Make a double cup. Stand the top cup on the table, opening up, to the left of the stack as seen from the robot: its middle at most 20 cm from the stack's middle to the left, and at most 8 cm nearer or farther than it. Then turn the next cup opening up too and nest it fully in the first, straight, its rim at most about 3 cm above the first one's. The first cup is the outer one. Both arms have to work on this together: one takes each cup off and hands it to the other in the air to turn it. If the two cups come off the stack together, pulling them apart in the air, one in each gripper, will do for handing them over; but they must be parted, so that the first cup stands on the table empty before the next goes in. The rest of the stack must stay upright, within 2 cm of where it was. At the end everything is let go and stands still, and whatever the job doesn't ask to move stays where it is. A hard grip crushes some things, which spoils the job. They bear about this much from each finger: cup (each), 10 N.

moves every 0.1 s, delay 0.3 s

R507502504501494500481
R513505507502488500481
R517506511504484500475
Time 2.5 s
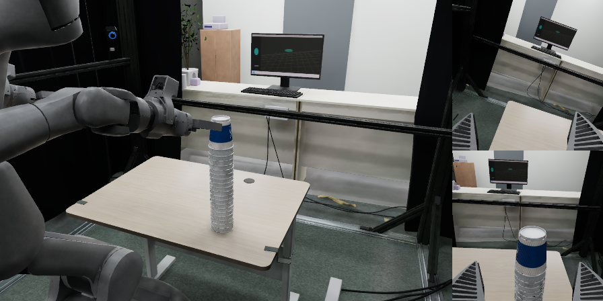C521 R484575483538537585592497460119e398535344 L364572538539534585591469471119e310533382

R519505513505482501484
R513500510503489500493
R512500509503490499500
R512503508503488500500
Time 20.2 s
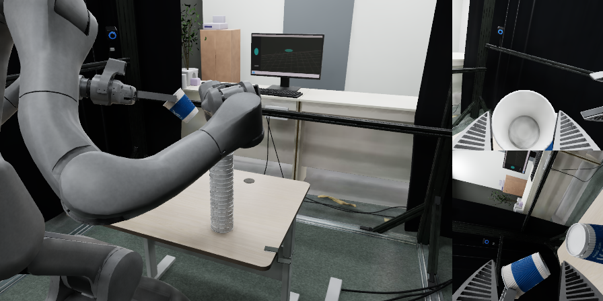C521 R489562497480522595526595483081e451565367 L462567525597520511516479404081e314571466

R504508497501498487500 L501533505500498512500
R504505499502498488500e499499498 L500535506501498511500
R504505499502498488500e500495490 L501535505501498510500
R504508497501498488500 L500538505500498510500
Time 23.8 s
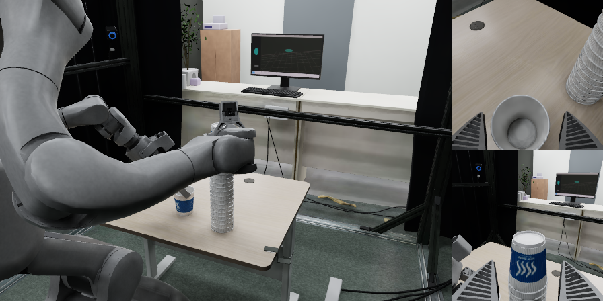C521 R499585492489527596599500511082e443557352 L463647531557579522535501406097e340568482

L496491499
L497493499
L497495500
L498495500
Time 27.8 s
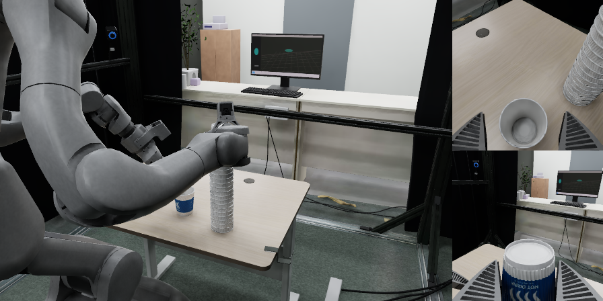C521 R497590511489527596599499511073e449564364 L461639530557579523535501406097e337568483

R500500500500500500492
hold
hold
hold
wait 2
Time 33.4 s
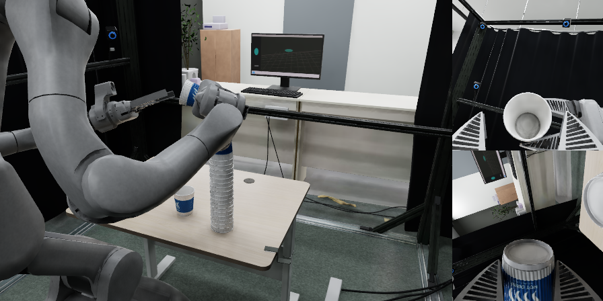C521 R482563517479516596468592478066e450568372 L459559517595469504496476403097e314573458

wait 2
L511499498500500500492
L520499498500500500492
L521500500
L512500502
L510500502
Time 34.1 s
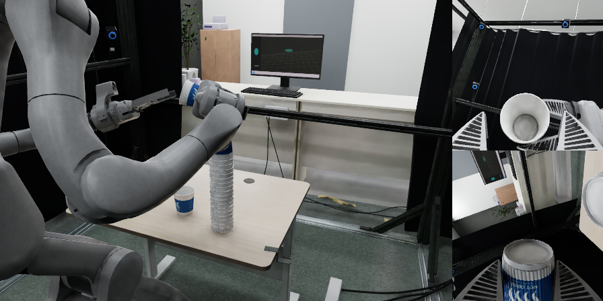C521 R482563517479516597467592478066e450568372 L462558516595469503495476403091e315573458

L512501502
L512501501
L509501502
L508501502
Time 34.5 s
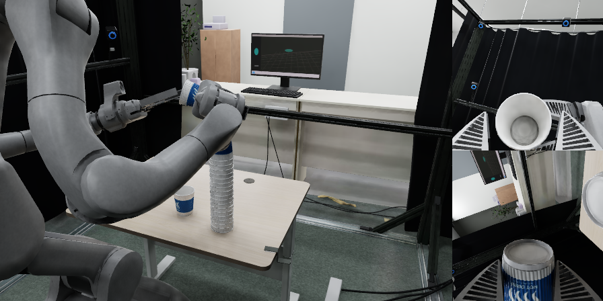C521 R482563517479516597467592478066e450568372 L467557516595468503495476403089e319574460

L507502501
L507502501
L506502502
L506502502
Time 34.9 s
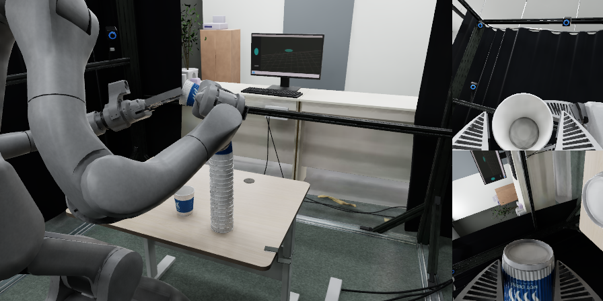C521 R482563517479516597467592478066e450568372 L470557516595468503495476403089e322574461

L505502501
L503502502
L501502502
L501503502
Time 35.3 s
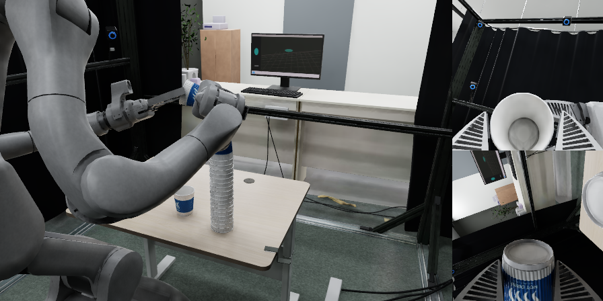C521 R482563517479516597467592478066e450568372 L472557515595468503495476403089e323574461

L501503502
L501503502
L501502501
hold
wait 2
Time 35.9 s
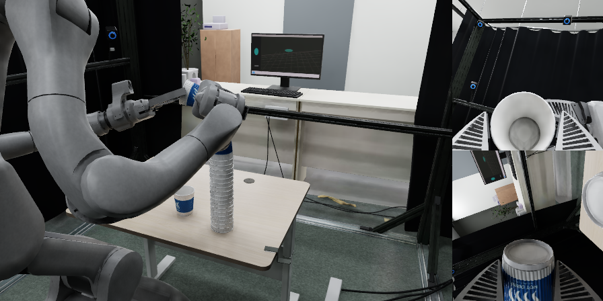C521 R482563517479516597467592478066e450568372 L473557516595469503496476403089e324574461

L500500500500500500491
L500500500500500500491
hold
hold
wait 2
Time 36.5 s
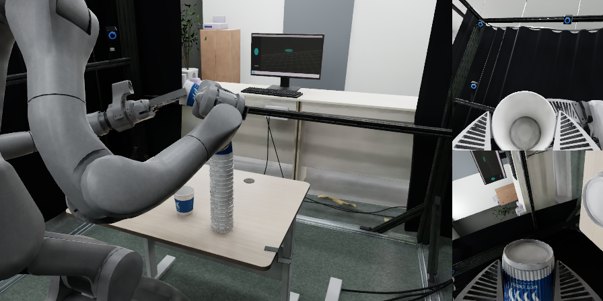C521 R482563517479516597467592478066e450568372 L473558516595469504496476403082e324574461

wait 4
R500500499500500500517
R500500498500500500517
R503497484501498496510 L487496502500500502500
R506494471501496492500 L474492504500500504500
R503498475500496493500 L475494504499499504500
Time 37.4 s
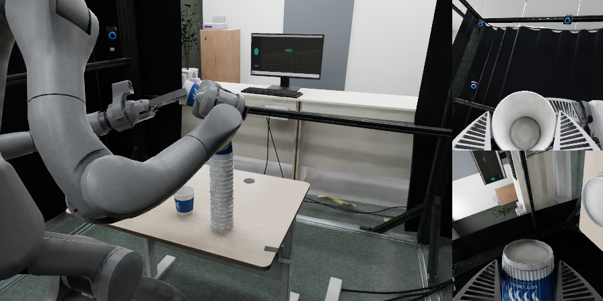C521 R482563517480516597467592478076e450567371 L473558516595469504496476403082e323574461

R502500474500495491500 L482503504499499509500
R505499468500493487500 L484509507499498514500
R503500472500494489500 L487508506500498512500
R502504481500493487500 L494513505500498514500
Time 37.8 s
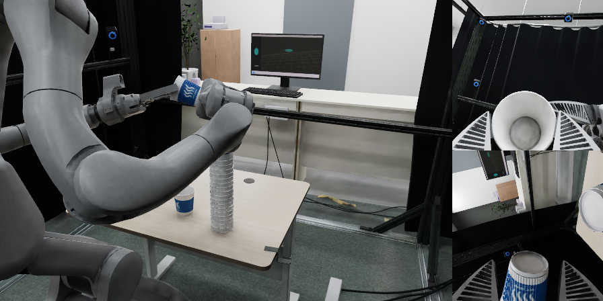C521 R485561508477517596477595478081e452565367 L466555517597474504498476403082e316573460

R503507485500492484500e519491498 L498519509500497517500
R504508488501491482500e521492502 L499521510501497519500
R503509489501491481500 L499520511501497519500
R504507490501491481500 L499522511501497519500
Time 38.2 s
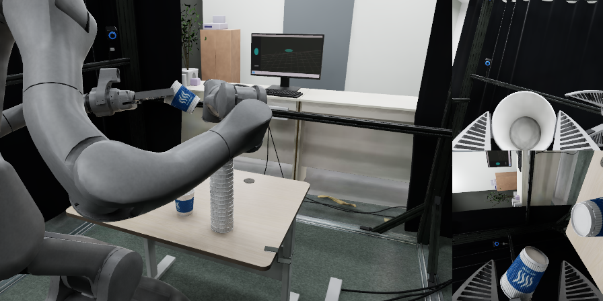C521 R487561497472521594496597477081e457561364 L462560520600494508506476403082e308570462

R504505491501491482500 L500525511501498519500
R504506491501491482500e517496509 L501530509501498519500
R504506491501491482500e516495508 L501532510501497519500
R502504494500494489500 L501518506501498511500
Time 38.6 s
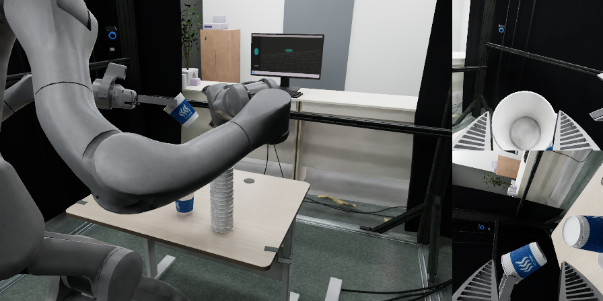C521 R489565492468528590524595479081e463560366 L462570525597521512516480403082e309568470

R502502496501495491500 L501517506501498509500
R504505494501494487500e511485487 L501530505500498513500
R501506492500494488500 L501528505500498512500
R501506492499495489500 L501527507500498511500
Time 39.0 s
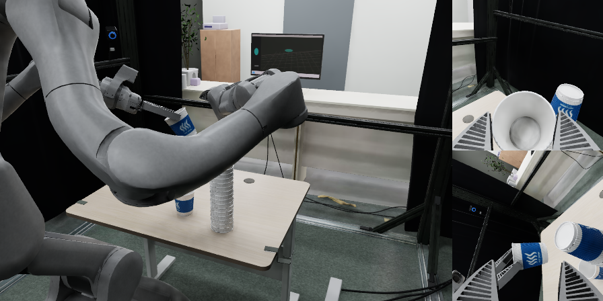C521 R491567490465534588545588484081e469559369 L462582527590541515523485404081e315567479

R501506493500494489500e506490491 L501533505500498511500
R501506493500494488500e506489490 L501535505500498512500
R501504495499497493500 L500521504500499507500
R501504495500496493500 L501520504500499507500
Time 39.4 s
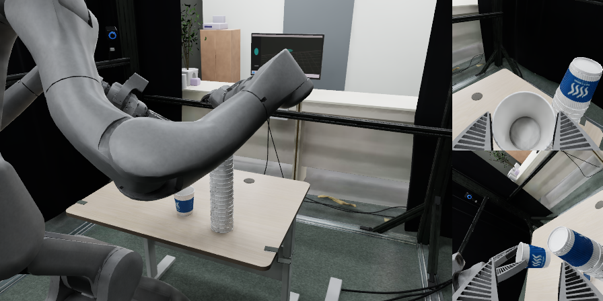C521 R492569487465539585560579489081e471555366 L463594529581556518528489405081e322567484

R504505494500495489500e504483483 L501531504501498510500
R503504494500495488500e505476476 L501535504500498512500e520494513
R501507494499496493500 L500521503500498507500e511494511
R500506494499496494500 L500516504500499506500
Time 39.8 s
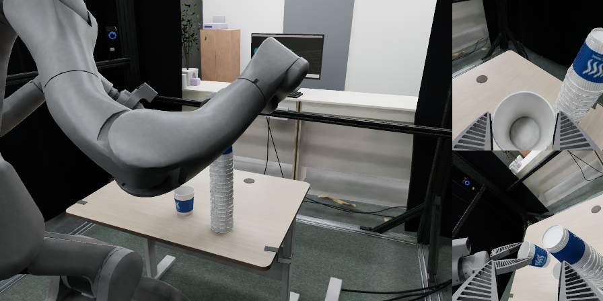C521 R493570485465543583570571493081e473552363 L463606530573566519531494405081e328566488

R503505495500497492500e503481484 L500521502500499507500
R502504496500497493500e502479482 L501520502500499507500
R501508494499497494500 L501516502500499505500
R502506496499498495500 L501513501500499504500
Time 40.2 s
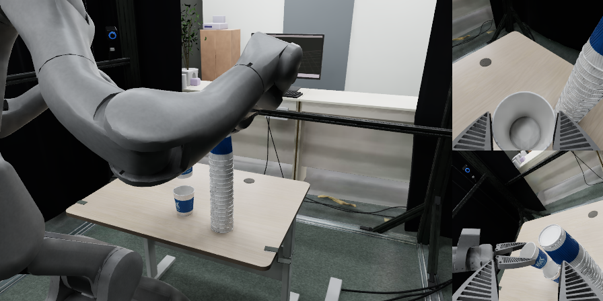C521 R494571483466546582578562498081e474546357 L463616531564574521533498406081e334564491

R501503497500498496500 L500511500500499504500
R501502498500498496500e502491494 L500509499499500503500
R501502499e502491495 L499505501
R501503497499498496500 L499502500
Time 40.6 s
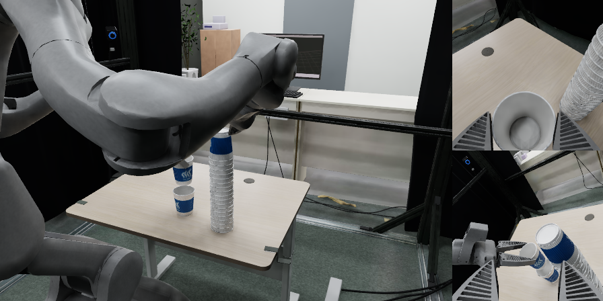C521 R495573481467549581583556500081e474540352 L464622532559578523535501406081e338563493

R502503496500497494500
R502504496500497493500
R502504496500497493500 L499501498
R503504495500497493500
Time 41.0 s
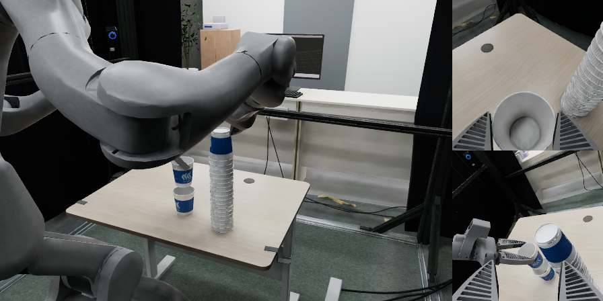C521 R495573481467550580585552503081e474538350 L464624532557579522535501406081e339562494

R502503496500498495500 Le496495508
R501502498 Le497495508
R501502499 L498499507
R502501500 L500499503
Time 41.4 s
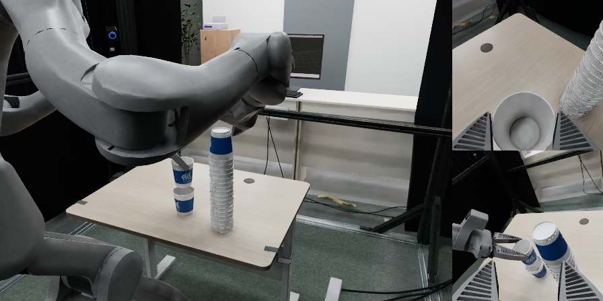C521 R496574479469553579590544506081e474537349 L464624531557579521535500406081e339562494

R501501500
hold
hold
hold
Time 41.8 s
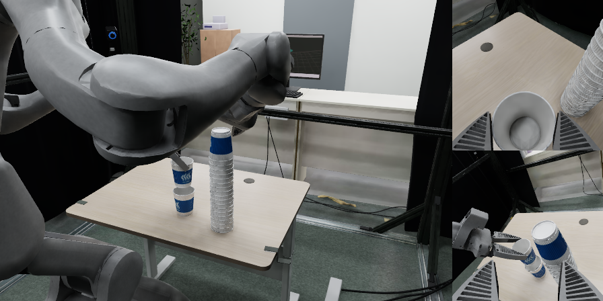C521 R496574479469553579590543507081e473536348 L464624532557579522535501406081e339561496

hold
hold
hold
L500511499
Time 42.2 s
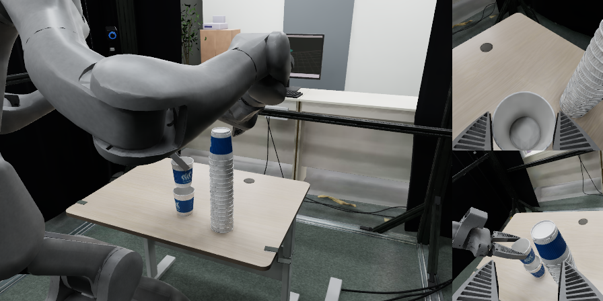C521 R496574479469553579590543507081e473536348 L464624532557579522535501406081e338561496

L500521499
L498528500
L498530500
L498520500
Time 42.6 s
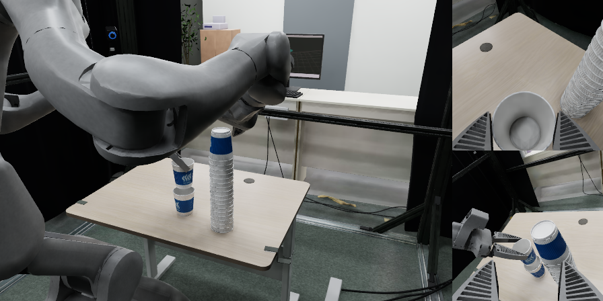C521 R496574479469553579590543507081e473536348 L464626532557579522535501406081e338560496

L498517499e497497505
L499518499e497496505
L498517504
L500510503
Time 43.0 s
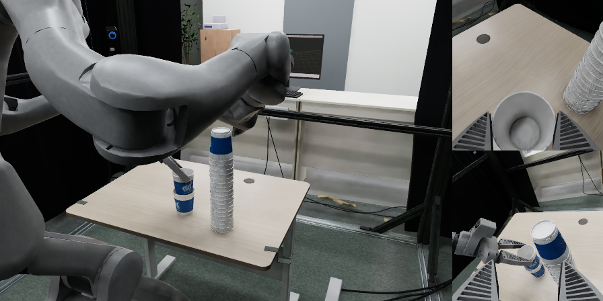C521 R496574479469554579590543507081e473536348 L464636532557579522535500406081e337561496

L500509501
L500509500
L500509500
L500507500
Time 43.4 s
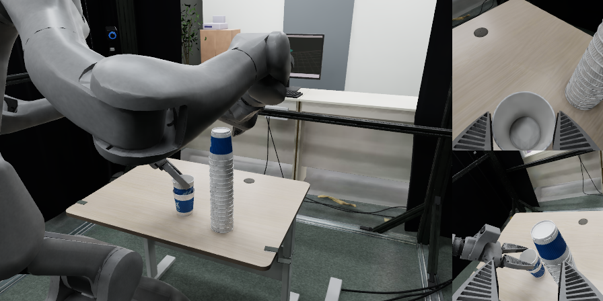C521 R496574479469553579590543507081e473536348 L464642532557579522535501406081e336560497

L499506499
L500506499
L500507499
L499507499
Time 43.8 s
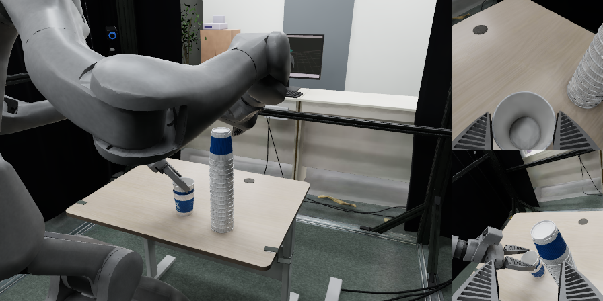C521 R496574479469553579590543507081e473536348 L464645532557579522535501406081e336560497

L500504499
L500502499
hold
hold
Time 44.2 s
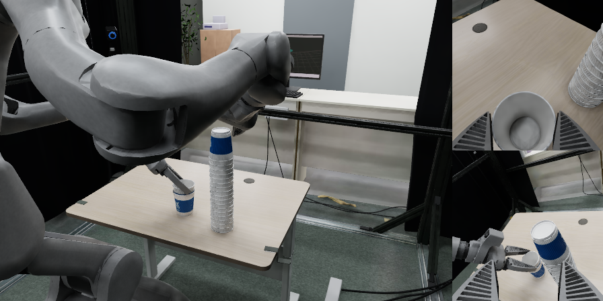C521 R496574479469554579590543507081e473536348 L464647532557579522535501406081e336560497

hold
hold
hold
hold
L500500499500500500523
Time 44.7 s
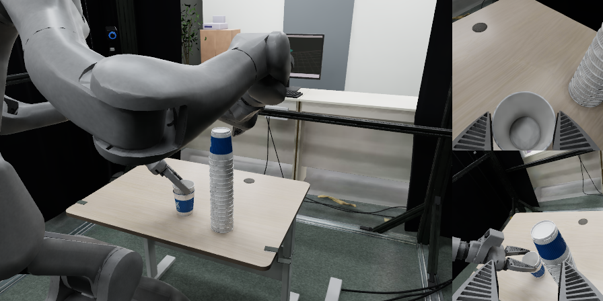C521 R496574479469554579590543507081e473536348 L464647532557579522535501406081e336560497

L500500499500500500523
L494488497500500500513
L489477495
L481467495
L477462492
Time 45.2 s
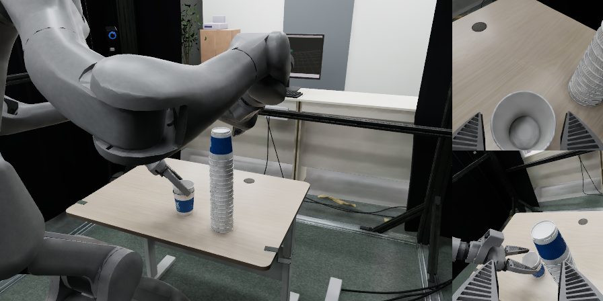C521 R496574479469554579590543507081e473536348 L464646532557579522535501406102e335560497

L478464492
L480468491
L488482495e492498502
L496495497e496496505
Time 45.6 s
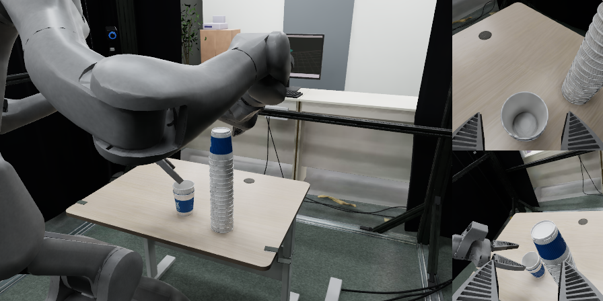C521 R496574479469554579590542507081e473536348 L457632530557579522535501406103e330561495

L498499503
L500498503
hold
hold
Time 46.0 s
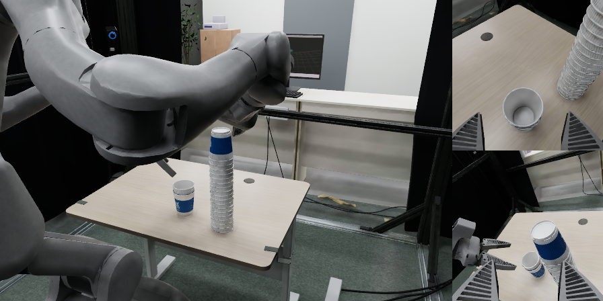C521 R496574479469554579590542507081e473536348 L453626527557579522535501406103e327561495

hold
hold
hold
hold
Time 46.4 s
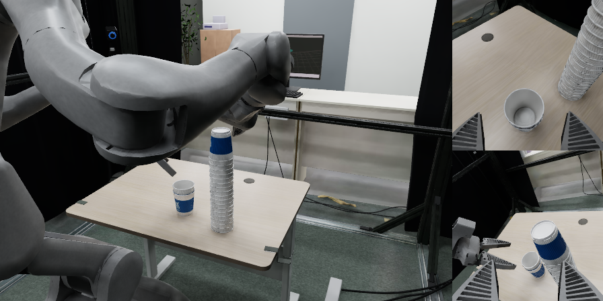C521 R496574479469554579590542507081e473536348 L453626528557579522535501406103e326561495

hold
hold
hold
hold
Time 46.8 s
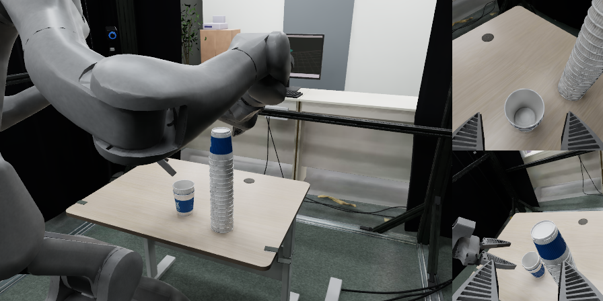C521 R496574479469554579590542507081e473536348 L453626528557579522535501406103e326561495

hold
hold
hold
hold
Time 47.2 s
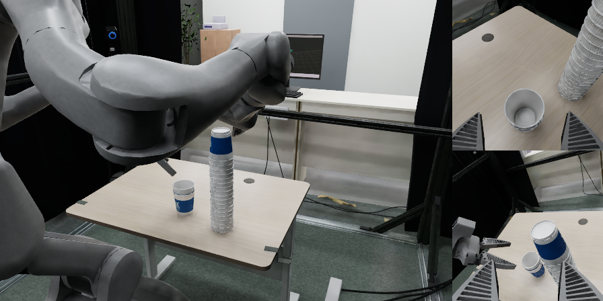C521 R496574479469554579590542507081e473536348 L453626528557579522535501406103e326561495

done
